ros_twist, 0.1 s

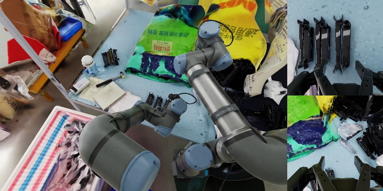R 478 -279 311, 21 -15 -97, -66 -75 -3, 71. L 302 -89 63, 32 10 -94, -41 -88 -24, 70. Camera -120 48 1013, 51 -1 -86, -4 -100 -2

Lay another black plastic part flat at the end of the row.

right_twist: {linear: {x: 0.000, y: 0.000, z: 0.000}, angular: {x: 0.00, y: 0.00, z: 0.00}}
right_gripper: {position: 0.070}
left_twist: {linear: {x: 0.033, y: -0.006, z: 0.005}, angular: {x: 0.01, y: 0.02, z: 0.02}}
left_gripper: {position: 0.070}
